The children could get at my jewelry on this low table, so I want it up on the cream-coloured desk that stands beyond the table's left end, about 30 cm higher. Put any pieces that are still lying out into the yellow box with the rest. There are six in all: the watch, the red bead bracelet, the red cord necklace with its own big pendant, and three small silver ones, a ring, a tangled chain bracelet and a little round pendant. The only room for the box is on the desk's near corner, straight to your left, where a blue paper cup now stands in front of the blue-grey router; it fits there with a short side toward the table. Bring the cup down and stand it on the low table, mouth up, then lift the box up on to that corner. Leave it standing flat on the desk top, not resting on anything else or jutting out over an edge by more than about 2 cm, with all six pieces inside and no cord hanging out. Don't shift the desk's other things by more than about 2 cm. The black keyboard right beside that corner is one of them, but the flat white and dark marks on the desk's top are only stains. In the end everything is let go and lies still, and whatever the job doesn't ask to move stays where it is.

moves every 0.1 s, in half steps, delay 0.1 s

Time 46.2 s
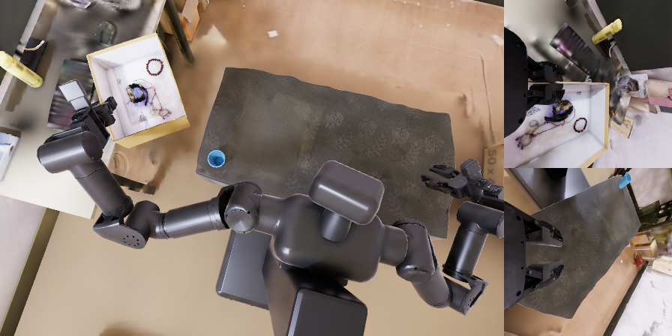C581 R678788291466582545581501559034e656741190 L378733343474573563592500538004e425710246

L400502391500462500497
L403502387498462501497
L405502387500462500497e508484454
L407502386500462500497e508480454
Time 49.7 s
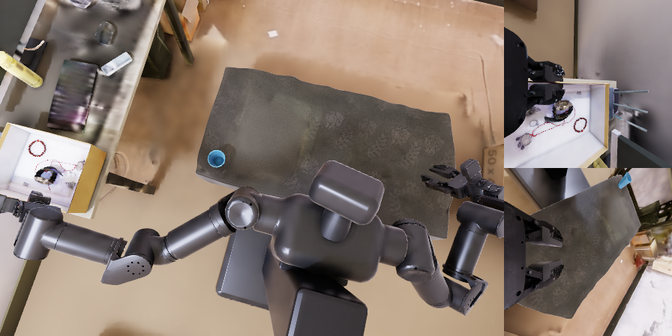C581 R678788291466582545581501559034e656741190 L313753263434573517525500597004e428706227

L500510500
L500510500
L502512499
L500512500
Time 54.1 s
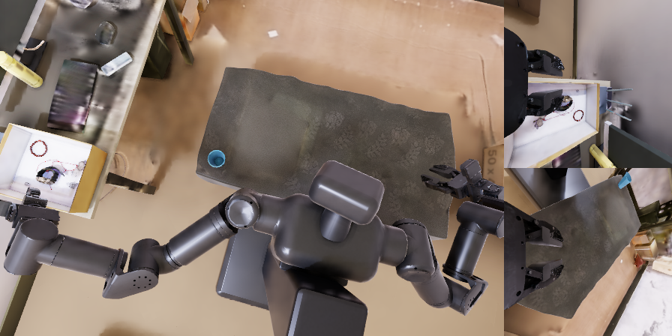C581 R678788291466582545581501559034e656741190 L322735260433572518526499597034e431702220

hold
hold
hold
hold
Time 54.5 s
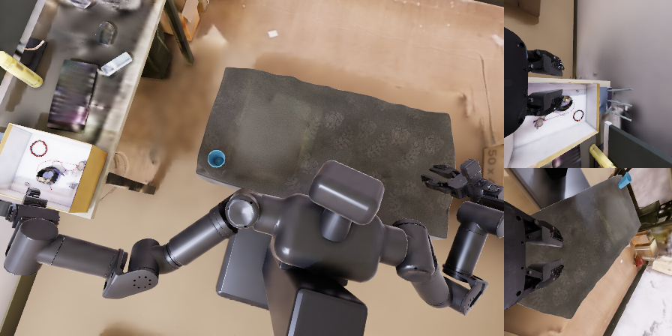C581 R678788291466582545581501559034e656741190 L322735260433572518526499597034e431702220

done
